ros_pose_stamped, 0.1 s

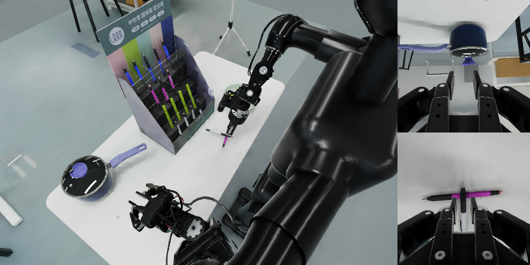R 298 -71 45, 15 8 -99, -20 98 5, 23. L 365 413 209, 87 8 -49, -7 100 4, 30. Camera 103 451 860, 32 -45 -84, -82 -58 0
right_pose: {position: {x: 0.2981, y: -0.0713, z: 0.0453}, orientation: {x: -0.097, y: 0.992, z: 0.032, w: 0.077}}
right_gripper: {position: 0.0226}
left_pose: {position: {x: 0.3647, y: 0.4133, z: 0.2090}, orientation: {x: -0.020, y: 0.863, z: 0.034, w: 0.504}}
left_gripper: {position: 0.0301}

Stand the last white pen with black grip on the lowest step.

right_pose: {position: {x: 0.2963, y: -0.0704, z: 0.0376}, orientation: {x: -0.098, y: 0.992, z: 0.032, w: 0.077}}
right_gripper: {position: 0.0231}
left_pose: {position: {x: 0.3646, y: 0.4131, z: 0.2087}, orientation: {x: -0.020, y: 0.863, z: 0.034, w: 0.504}}
left_gripper: {position: 0.0302}
